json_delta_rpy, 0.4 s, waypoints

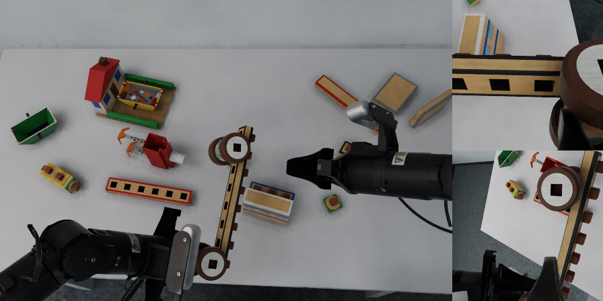R 227 -88 289, 29 77 -56, 22 -63 -75, 51. L 113 85 172, 8 -59 -80, -95 19 -24, 31. Camera 1 -6 849, 41 6 -91, 1 -100 -6

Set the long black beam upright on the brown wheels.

{"right": {"position": {"x": 21.2, "y": 47.3, "z": 8.5}, "rotation": {"roll": 9.8, "pitch": 9.2, "yaw": 5.4}, "grip": 0.50}, "left": {"position": {"x": 28.2, "y": -23.8, "z": 49.2}, "rotation": {"roll": -13.7, "pitch": 9.4, "yaw": 13.9}, "grip": 0.00}}
